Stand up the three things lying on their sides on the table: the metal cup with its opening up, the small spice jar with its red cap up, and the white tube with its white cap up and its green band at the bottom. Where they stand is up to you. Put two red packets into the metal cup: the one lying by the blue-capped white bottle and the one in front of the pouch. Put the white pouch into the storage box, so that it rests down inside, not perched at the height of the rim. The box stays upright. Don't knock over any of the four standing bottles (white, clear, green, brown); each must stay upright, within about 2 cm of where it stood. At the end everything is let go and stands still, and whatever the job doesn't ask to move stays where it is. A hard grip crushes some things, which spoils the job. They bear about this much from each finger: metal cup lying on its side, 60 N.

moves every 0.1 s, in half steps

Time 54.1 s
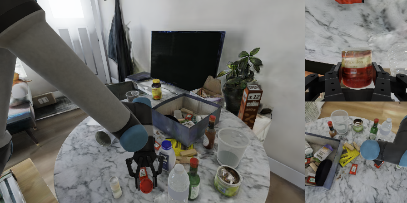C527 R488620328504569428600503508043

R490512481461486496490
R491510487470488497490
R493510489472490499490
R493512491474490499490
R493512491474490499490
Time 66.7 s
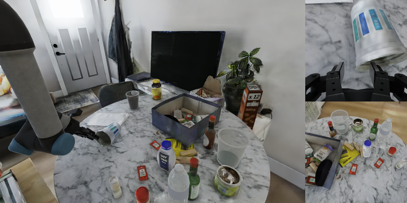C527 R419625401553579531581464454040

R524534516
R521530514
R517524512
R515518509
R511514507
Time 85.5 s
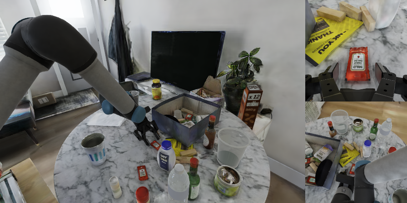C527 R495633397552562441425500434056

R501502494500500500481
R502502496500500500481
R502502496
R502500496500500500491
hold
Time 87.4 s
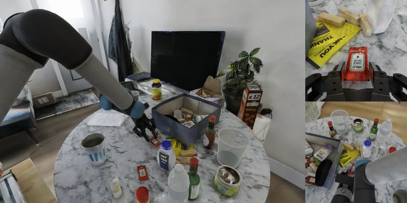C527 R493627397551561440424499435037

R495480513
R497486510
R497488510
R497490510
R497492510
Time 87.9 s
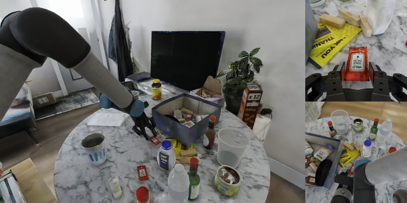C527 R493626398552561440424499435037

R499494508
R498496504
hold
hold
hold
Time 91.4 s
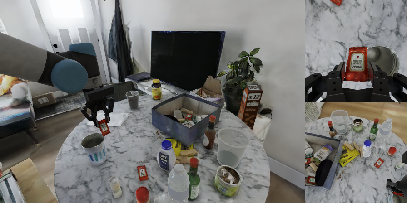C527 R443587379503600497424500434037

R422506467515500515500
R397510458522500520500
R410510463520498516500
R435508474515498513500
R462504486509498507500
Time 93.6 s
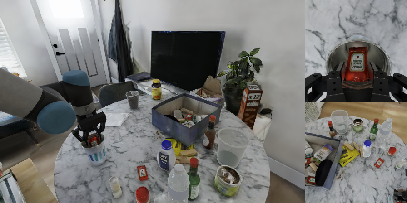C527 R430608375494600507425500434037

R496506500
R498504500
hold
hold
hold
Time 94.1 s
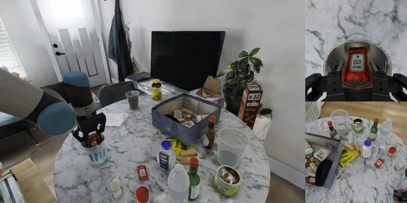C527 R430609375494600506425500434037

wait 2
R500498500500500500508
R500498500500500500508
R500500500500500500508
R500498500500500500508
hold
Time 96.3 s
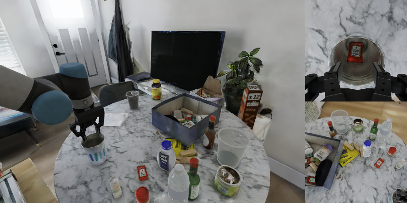C527 R429600375494600506425500434045

R500460500
R500472500
R500482500
R500492500
R500496500
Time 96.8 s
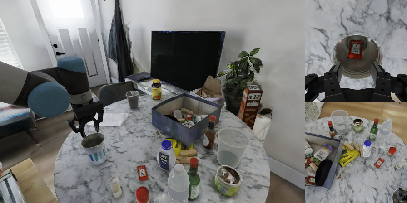C527 R430596375494600506425500434045

hold
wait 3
R521496506489506495500
R569486523469516487500
R613476543449526475500
R624474552445528471500
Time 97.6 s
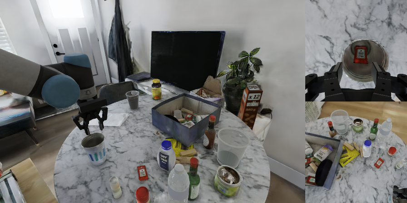C527 R436594377498600496421496438045

R601480544455522474500
R566486534470514483500
R536494519483508490500
R517498510491504495500
R508500503
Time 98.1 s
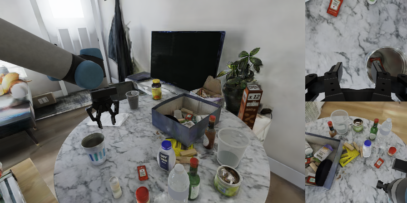C527 R446592382506598481416495445045

R502502502
hold
hold
R506508497496504500500
R527524489484512498500
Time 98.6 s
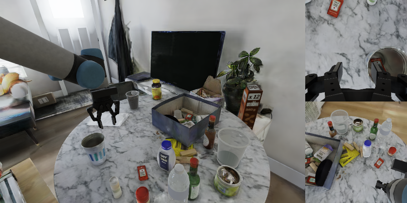C527 R447592382507598479416495446045

R558548478467524491500
R591576467448534483500
R618602458431542475500
R636620453420544466500
R644630452418540460500
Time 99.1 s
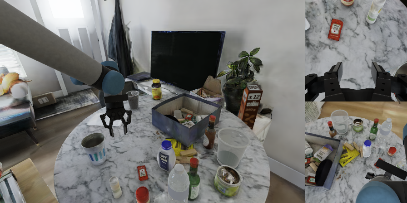C527 R460604377509587452407490464045

R638630454421532457500
R621618462432524460500
R594594471449516467500
R562564480466508477500
R537538486481504488500
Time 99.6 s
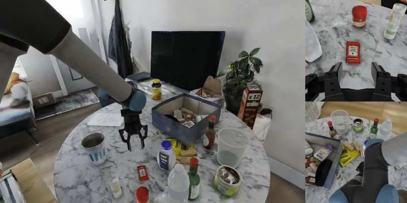C527 R476620373517564425403499477045

R519520490489502493500
R509510493
R506504495
R504502496
R502500496
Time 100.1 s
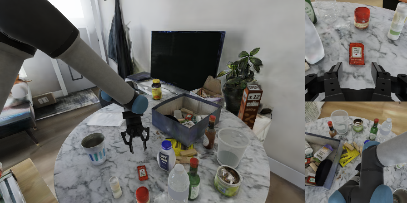C527 R478622372518561423403500478045

hold
hold
hold
hold
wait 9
R503508492500500500511
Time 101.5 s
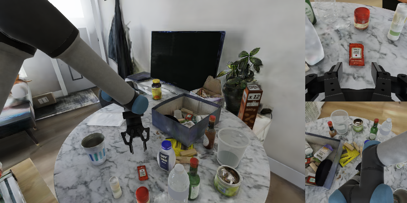C527 R478622371517561423402500478045

R504516483500500500511
R505522473500500500511
R509528467500500500511
R508530463
R508532461
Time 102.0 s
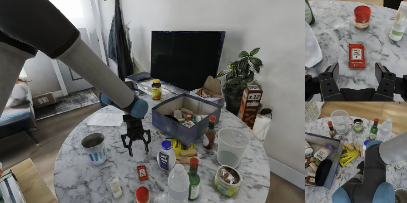C527 R479625368517562423402500478056

R508534461
R508534459
R510534459
R508532461
R508530463
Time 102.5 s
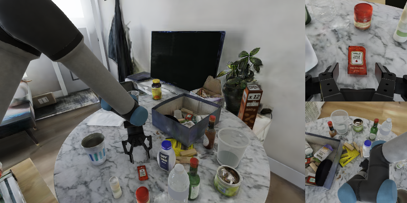C527 R480629363518562423402501478056

R507528467
R505524473
R504520478
R502516484
R503512486
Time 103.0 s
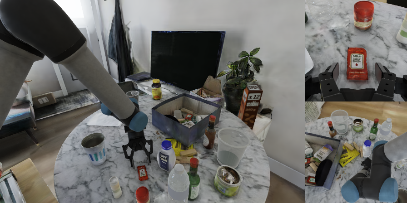C527 R481632360518562423402501478056

R501510490
R501508492
R501506492498500502477
R501506494498500502477
R501504494498500502477
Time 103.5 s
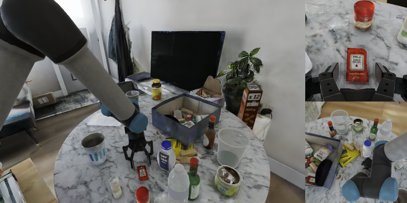C527 R481632359517562423402500478051

R500504496
R500502498500500500488
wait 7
R497488506
R497478512
R496468517
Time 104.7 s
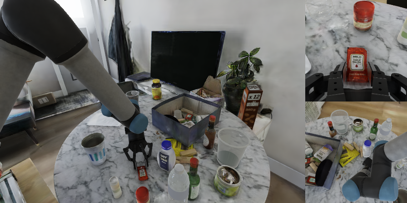C527 R481632358517561423402499478033

R496458522
R495454527
R495452527
R496462522
R498472518
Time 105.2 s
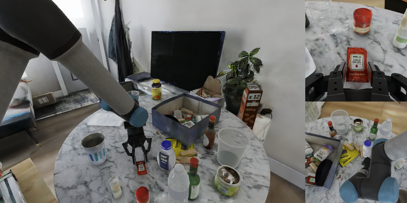C527 R480627361517561423402499478033

R499482514
R499488512
R501492508
R501494506
hold
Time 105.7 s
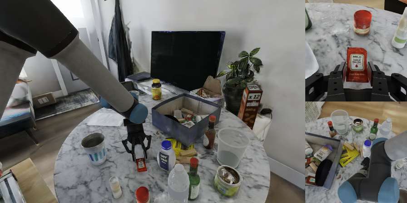C527 R480625362517562423402500478033

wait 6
R500504498
R500502498
R500502498
R494496499502502502500
R482480500510504503500
R462454504523508508500
R439424510539510510500
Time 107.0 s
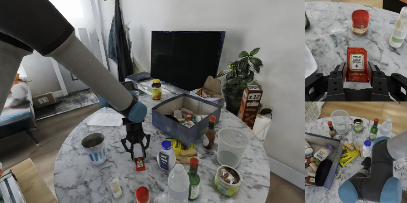C527 R478623363515565425402499479033

R413396519556512515500
R392378525570512517500
R373366533580508518500
R359362540586504518500
R353364542590498515500
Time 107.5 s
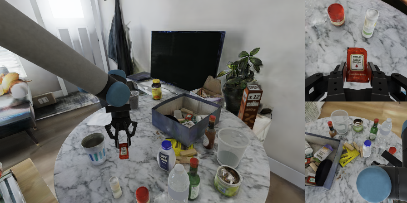C527 R462605366505587452401497484033

R356372544588494514500
R368386543581492510500
R385404537569490507500
R414428528553492505500
R444452520534494503500
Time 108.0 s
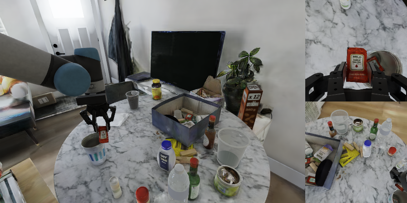C527 R443590372501599489402498480033

R467472511520496500500
R482484506510498499500
R492492503
R496496502
R498496502
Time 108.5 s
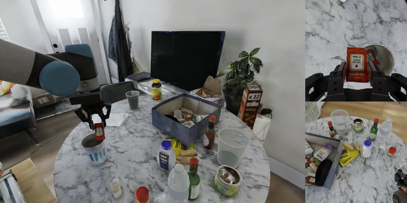C527 R440587373501600495402500478033

hold
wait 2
R477502506508500501500
R437508516523500506500
R416510520529500507500
R425510517527500507500
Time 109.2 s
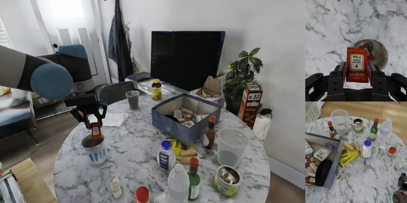C527 R435587375500600502402500478033

R447508513518500504500
R469504507510500503500
R484504504
R494502501
hold
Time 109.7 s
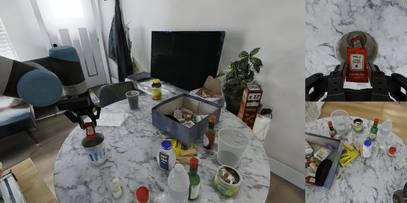C527 R430588376498600508402500478033

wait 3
R502514502
R504546504
R507588505
R504622504
R500636500
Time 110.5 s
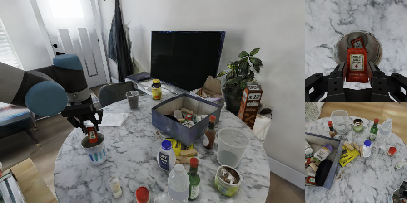C527 R430597377498600509402500478033

R496618496
R494584497
R494552497
R496528496
R498514498
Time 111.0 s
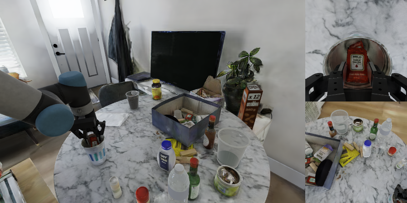C527 R430609376498600509402500478033

R498508498
R500504500
hold
hold
hold
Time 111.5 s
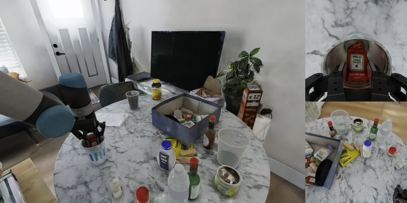C527 R429610376498600508402500478033

R500500500500500500508
R500498500500500500508
R500498500500500500508
R500498500500500500508
hold
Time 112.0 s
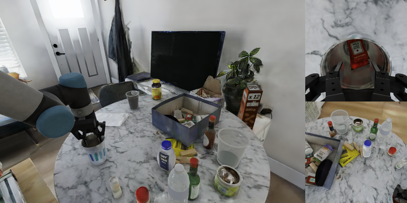C527 R429610376498600508402499478041

hold
hold
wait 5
R500488500
R500476500
R500466500
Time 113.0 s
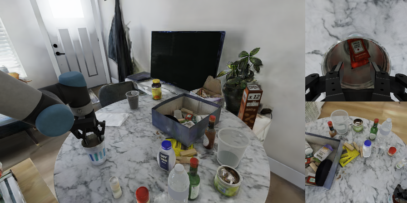C527 R429608376498600508402500478041

R500458500
R500454500
R500452500
R500450500
R500450500
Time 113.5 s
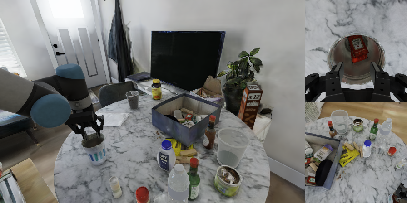C527 R429601376498600508402500478041

R500460500
R500460500
R500460500
R500456500
R500454500
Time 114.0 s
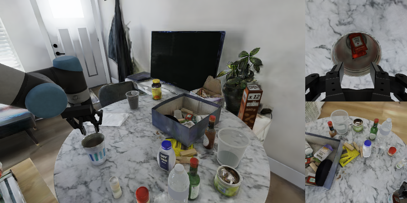C527 R429595376498600508402500478041

R500452500
R500452500
R500450500
R500450500
R500460500
